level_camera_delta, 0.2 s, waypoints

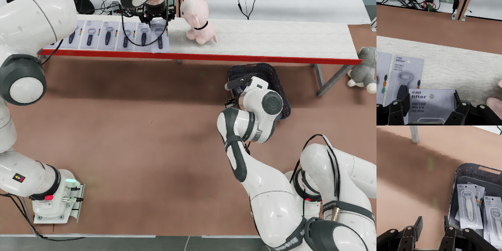R 222 909 518, -12 84 53, 92 -11 38, 40. L -108 729 771, -1 97 25, 99 -3 13, 69. Camera 1075, 2 92 40, 100 -2 0

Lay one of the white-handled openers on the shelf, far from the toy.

R533522522500503499499 L511516545502513503460
